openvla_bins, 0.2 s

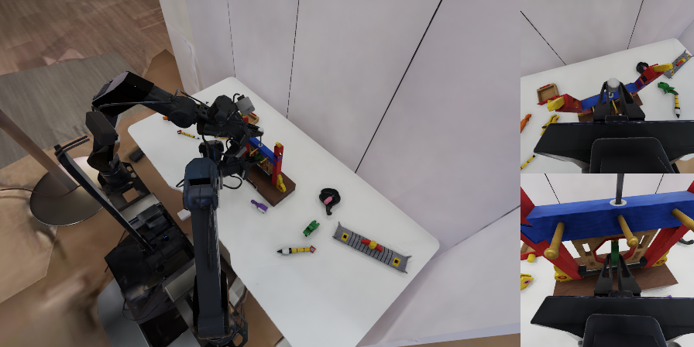R -15 -49 993, 82 -25 52, 52 71 -48, 11. L -5 -134 881, 80 1 60, 38 76 -52, 19. Camera 900, 0 -57 -82

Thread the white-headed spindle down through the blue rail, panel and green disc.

128 128 128 128 128 128 63 128 128 128 128 128 128 0
